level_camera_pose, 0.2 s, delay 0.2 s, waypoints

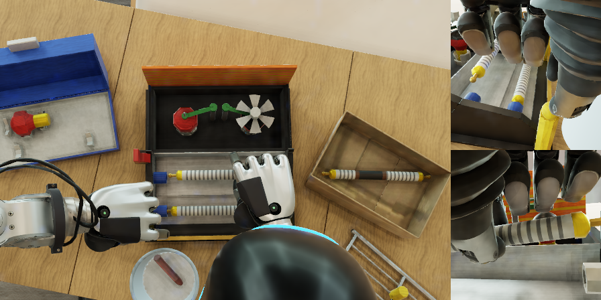R 42 787 89, -33 88 34, 7 39 -92, 13, tips -9 -92 134, -11 -117 135, 0 -89 87, 13 -92 84, 29 -94 79. L -87 766 3, 13 97 -21, 98 -9 19, 25, tips -7 86 142, -9 123 145, 3 86 87, 16 91 87, 32 92 84. Camera 879, 3 99 16, 100 -3 0
R510697272467588534507539408013t500500500i500500500m500500500r500500500l500500500 L478692251513597479598491519025t500500500i500500500m500500500r500500500l500500500

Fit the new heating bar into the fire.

R510701272467588534507538408000 L478698251512597480598491518030t500501500
